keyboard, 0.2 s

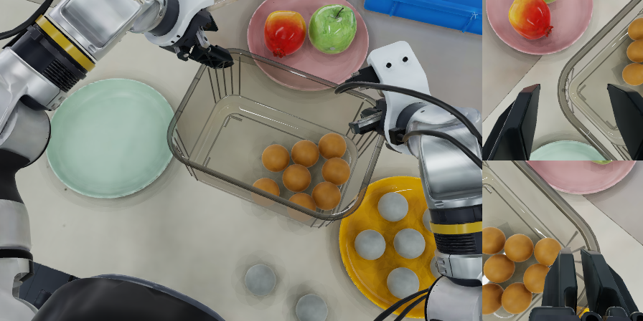R 164 577 290, -23 81 54, 92 1 38, 7. L -24 533 370, 55 81 21, 38 -1 -93, 51. Camera 695, 0 93 37, 100 0 0

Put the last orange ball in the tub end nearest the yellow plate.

R> x7 L> x1
